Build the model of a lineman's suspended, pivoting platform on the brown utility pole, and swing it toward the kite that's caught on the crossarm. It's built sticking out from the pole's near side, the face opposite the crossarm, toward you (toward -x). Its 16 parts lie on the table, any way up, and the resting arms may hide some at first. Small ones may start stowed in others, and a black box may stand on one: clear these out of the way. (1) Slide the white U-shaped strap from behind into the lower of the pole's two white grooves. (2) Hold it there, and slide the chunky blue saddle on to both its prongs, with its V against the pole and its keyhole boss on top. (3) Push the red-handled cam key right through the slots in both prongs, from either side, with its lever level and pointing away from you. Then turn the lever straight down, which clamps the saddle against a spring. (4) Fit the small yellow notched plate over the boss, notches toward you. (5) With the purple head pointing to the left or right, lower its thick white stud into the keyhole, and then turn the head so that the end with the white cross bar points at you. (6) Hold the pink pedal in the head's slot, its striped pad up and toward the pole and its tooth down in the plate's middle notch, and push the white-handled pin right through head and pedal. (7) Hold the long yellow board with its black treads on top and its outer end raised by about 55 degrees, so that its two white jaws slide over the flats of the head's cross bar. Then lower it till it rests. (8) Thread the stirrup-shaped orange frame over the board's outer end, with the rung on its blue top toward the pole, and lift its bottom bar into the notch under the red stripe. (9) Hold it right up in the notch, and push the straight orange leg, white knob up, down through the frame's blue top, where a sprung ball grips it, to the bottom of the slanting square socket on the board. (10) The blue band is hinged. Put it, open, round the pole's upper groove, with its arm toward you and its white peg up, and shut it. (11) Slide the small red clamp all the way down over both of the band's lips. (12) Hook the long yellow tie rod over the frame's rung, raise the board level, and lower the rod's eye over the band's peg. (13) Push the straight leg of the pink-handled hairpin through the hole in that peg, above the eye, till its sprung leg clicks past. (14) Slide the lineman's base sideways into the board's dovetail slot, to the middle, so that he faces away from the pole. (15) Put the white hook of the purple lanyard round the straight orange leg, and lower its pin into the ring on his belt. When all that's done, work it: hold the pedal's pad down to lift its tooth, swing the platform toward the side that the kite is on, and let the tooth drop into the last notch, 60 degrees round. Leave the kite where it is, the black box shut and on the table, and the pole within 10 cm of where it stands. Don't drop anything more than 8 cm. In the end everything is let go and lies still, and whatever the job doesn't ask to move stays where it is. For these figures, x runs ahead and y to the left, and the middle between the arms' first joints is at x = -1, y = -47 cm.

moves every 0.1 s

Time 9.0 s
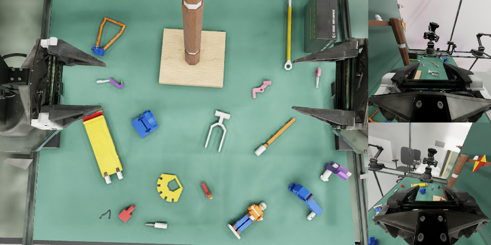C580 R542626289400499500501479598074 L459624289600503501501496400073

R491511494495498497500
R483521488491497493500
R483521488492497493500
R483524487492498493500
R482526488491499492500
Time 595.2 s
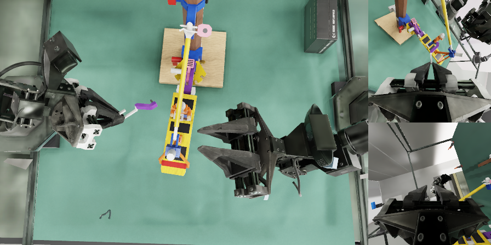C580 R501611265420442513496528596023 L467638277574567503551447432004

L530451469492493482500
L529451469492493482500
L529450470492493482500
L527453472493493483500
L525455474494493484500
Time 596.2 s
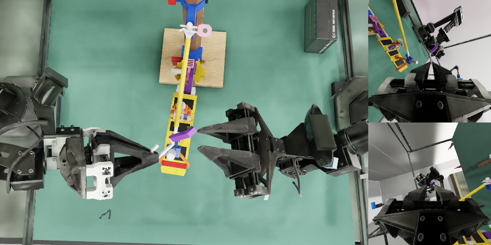C580 R501611265420442513496528596023 L486612258592538509538417459004

L510488499500499496500
L508490500501500497500
L509492501
L511492503501500497500
L511492504501499497500
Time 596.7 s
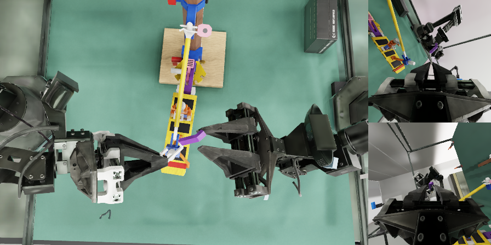C580 R501611265420442513496528596023 L489613258592537509537417459004

L511492504
L509491504
L507491503
L504490503
L503489503
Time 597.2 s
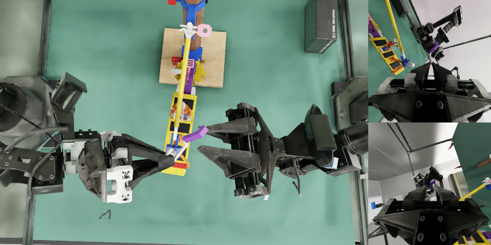C580 R501611265420442513496528596024 L491614258592537510538417459004

L502489503
L503488503
L502491503
L501495502
L500497501
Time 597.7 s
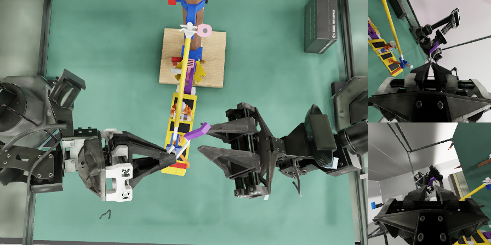C580 R501611265420442513496528596024 L492611258593535510536416459004

L500498500
hold
hold
hold
hold
hold
L499498500
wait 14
R500501499497503501500
R500501499495507502500
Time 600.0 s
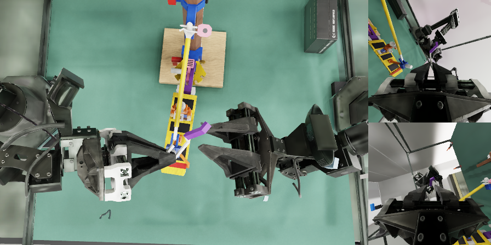C580 R502610265421441517498530595023 L492611259593535510536416458004

R499503497493508503500
R498505496493508503500
R498506497493509503500
R497507498494509503500
R498506498494509503500
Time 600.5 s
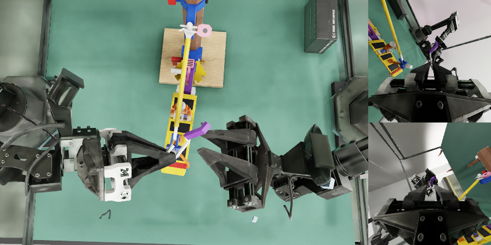C580 R502610264427439533507540591024 L492611259593535510536416458004

R498506498493509503500
R498506497493509503500
R498505496493509503500
R498505497494509503500
R498506497495508502500
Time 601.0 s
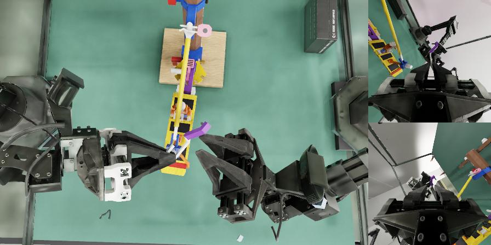C580 R502611263437440548516551585024 L492611259593535510536416458004

R498505498497505501500
R498504499
R499503500
R499504499
R498503499
R498504498
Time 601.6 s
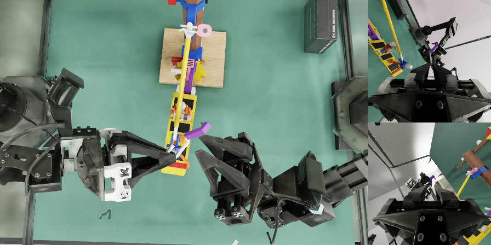C580 R502611263439440552518553583024 L492611259593535510536416458004

R499502498
hold
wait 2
R496499503
R493497506
R495496506
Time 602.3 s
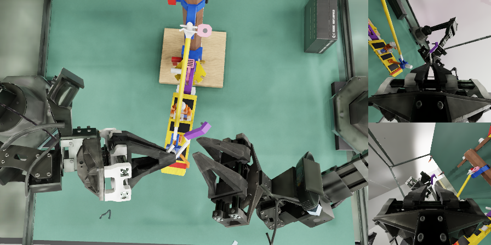C580 R500611262438441551518553583024 L492611259593535510536416458004

R495495508
R494493509
R493492509
R494490510
R495491509
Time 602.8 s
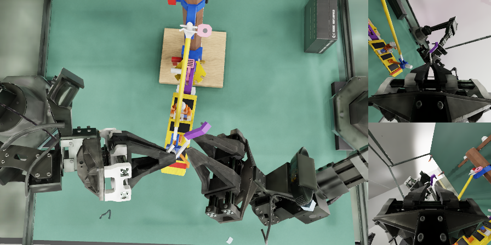C580 R498610264437441551518552583024 L492611259593535510536416458004

R497492508
R498492507
R500493506
R500494506
R501494505
R501494505
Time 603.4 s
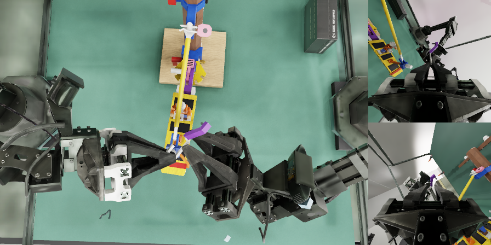C580 R497610265437441551518552583024 L492611259593535510536416458004

R501494505499501502494
R501495503500501502494
R501496502
R501498501
R501498501
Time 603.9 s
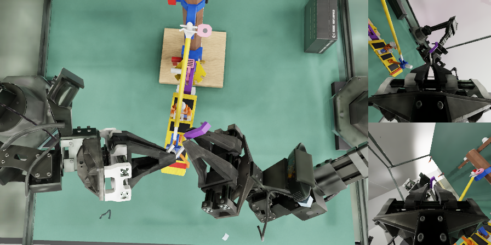C580 R497608266439440551518552583018 L492611259593535510536416458004

hold
R500500500500500500490
R500500500500500500490
R500500500500500500495
hold
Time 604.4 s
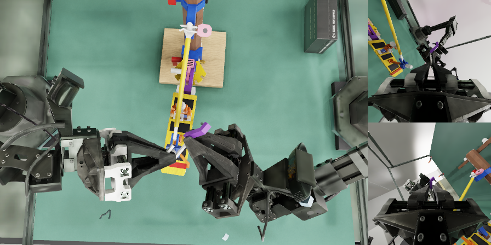C580 R497608266439440551518552583010 L492611259593535510536416458004

hold
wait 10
L500500500499500500510
L500500500499500500510
L500500500500500500507
hold
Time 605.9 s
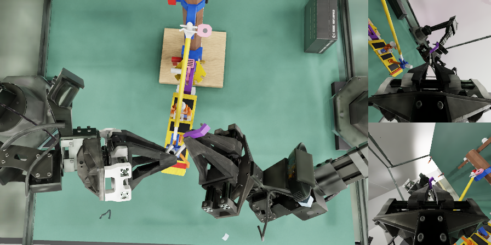C580 R497608266439440551518552583009 L492611259593535510536416458014

hold
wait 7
R501511499497496496500 L486496499501501500500
R503522499494493492500 L471493497502502501500
R503521499495494492500 L474493496
R505526499494492490500 L481505499508504503500
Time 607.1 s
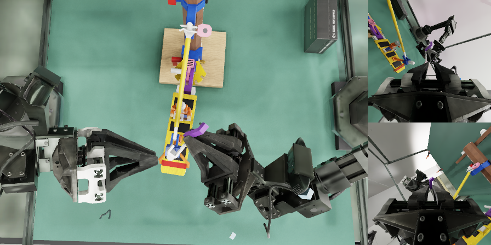C580 R497614267432447551518555581009 L485608258593535509536418456014

R507532499492490488500 L487518506515505505500
R507539499491488485500 L490526508519507506500
R507542499491488484500 L494529509519507506500
R507542500491488484500 L496530509519507506500
R508542501491488484500 L498530512520507506500
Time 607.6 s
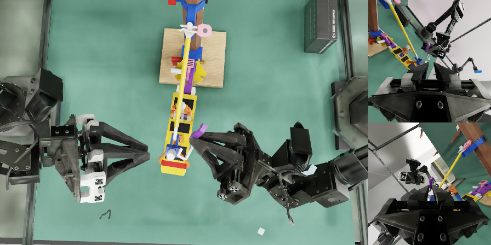C580 R499630268416470544518562576009 L481619261591540510536437431014

R508543500491488484500 L498529512520507506500
R508542501491489485500 L498528512519507506500
R508539502492490486500 L498529511519507506500
R507536503493491487500 L497530512519507507500
R505531504495493489500 L497531512520507507500
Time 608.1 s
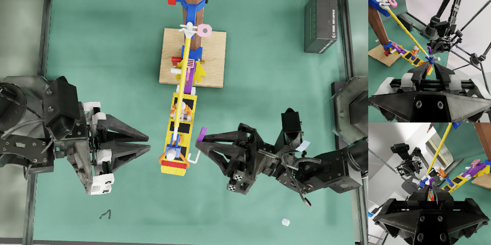C580 R501646268406493533519569570009 L479630266589545513531463412014

R504527503496494490500 L498532512520506507500
R497519505497495493500 L498533511520507507500
R491514506498496495500 L498532512520507507500
R493509506499498497500 L498533512520507507500
R497506503 L497533512520506507500
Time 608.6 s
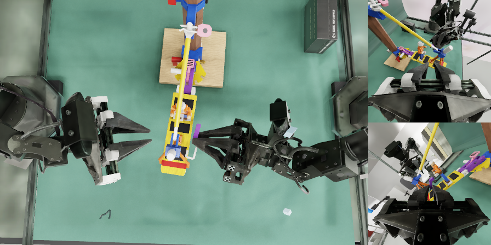C580 R499651270404502527521570569009 L478643270586548517522494403014

R499504498 L497531511519506507500
R500504498 L497528511517505506500
R500504498 L498523510513504505500
R499504498 L498519509510503504500
R500503498 L498517507509502504500
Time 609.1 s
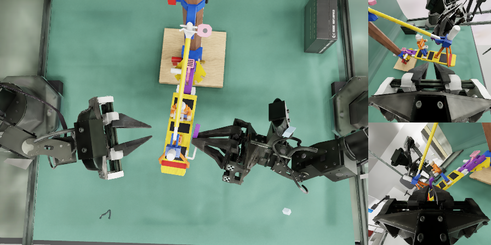C580 R498652270404502527521570569009 L477651273585549520514516402014

R500502499 L499516506508502504500
L499514506507501503500
L499510506505500502500
L498510505504500502500
L498511505505501502500
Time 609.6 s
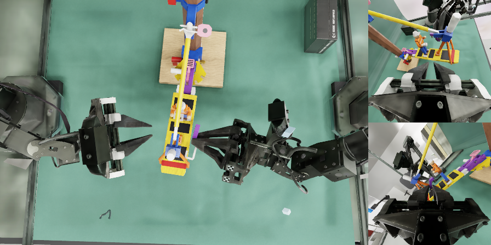C580 R498652270404503527521570569009 L477655274584550522510525404014

L498513506506501503500
L499510506505500503500
L499507506503499502500
L499505505
L499505504
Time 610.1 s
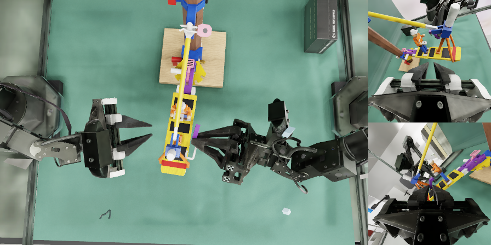C580 R498652270404503527521570569009 L477656274584550523508529405014

L499505504
L499505504
L500504503
L500502502
hold
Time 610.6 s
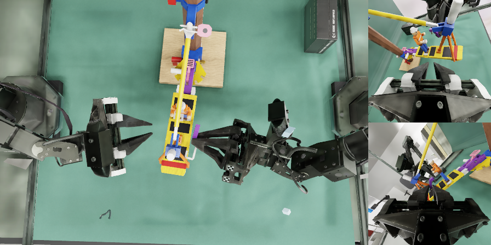C580 R498652270404503527521570568009 L477658275583551524509530405014

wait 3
R500501501500500498500
R500501502501501496500
R499500502501501495500
R499496502500500496500
R497494502
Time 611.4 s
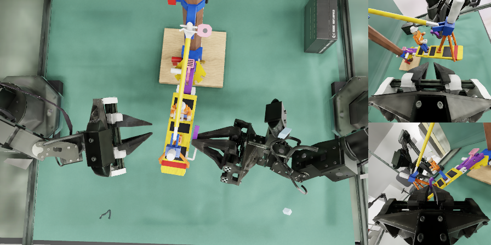C580 R498655269404509527525567570009 L477658275583551524509530405014

R495494503500501500500
R494494504
R493495504
R493498505
R493499504
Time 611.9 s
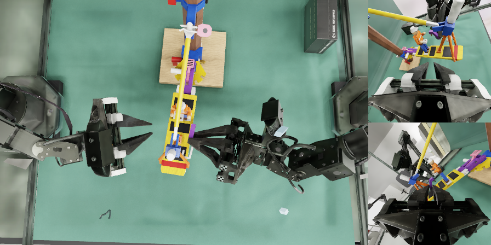C580 R496653270404508527526567569009 L477658275583551524509530405014

R493499503
R493498502
R495499502
R496499502
R497498502
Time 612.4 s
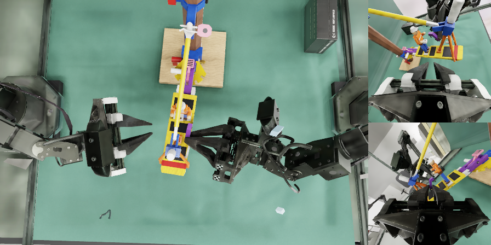C580 R495653270404508527526567569009 L477658275583551524509530405014

R498499502
R498499501
R498499502
R499498502
hold
hold
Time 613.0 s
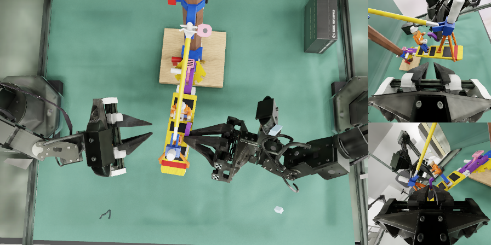C580 R494653271404508528526567569009 L477658275583551524509530405014

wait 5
R498499500
R495499501
R495500502
R494501502501500500500
R494502502
R494502502
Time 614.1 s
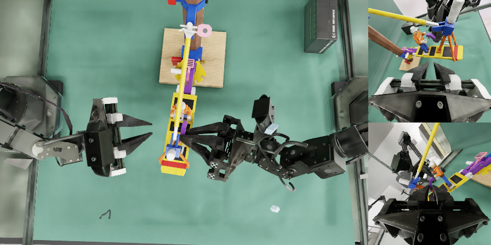C580 R492652272404507528525567570009 L477658275583551524509530405014

R495503502
R495503501
R496502501500499499500
R496500501500498500500
R497500501
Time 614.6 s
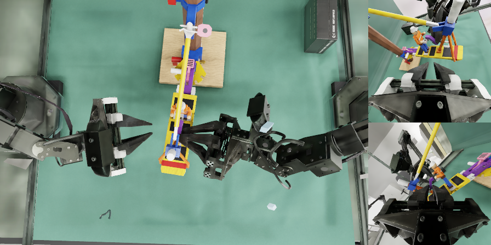C580 R490652272404508527525567570009 L477658275583551524509530405014

R499498501500498500500
R499497500
R500496501499498500500
R500493502499498501500
R500492501
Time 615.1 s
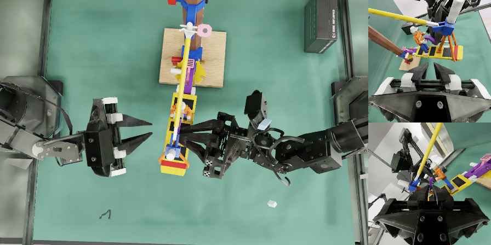C580 R489651272403508524523566571009 L477658275583551524509530405014

R501495502
R502497501
R502497501
R502498501
R502499502
